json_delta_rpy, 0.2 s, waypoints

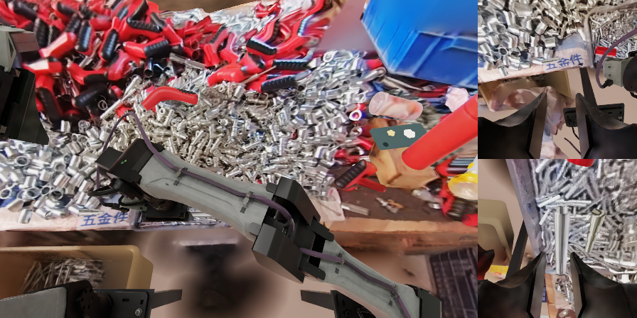R 208 136 60, -3 4 -100, 100 1 -3, 28. L 270 356 308, 39 -2 -92, -18 -98 -6, 33. Camera 57 3 598, 49 1 -87, 0 -100 -1

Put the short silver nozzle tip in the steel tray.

{"right": {"position": {"x": 4.0, "y": -32.7, "z": 42.5}, "rotation": {"roll": 0.1, "pitch": -0.4, "yaw": 0.6}, "grip": 0.32}, "left": {"position": {"x": -3.8, "y": 10.5, "z": -16.8}, "rotation": {"roll": 4.0, "pitch": -1.3, "yaw": -9.7}}}
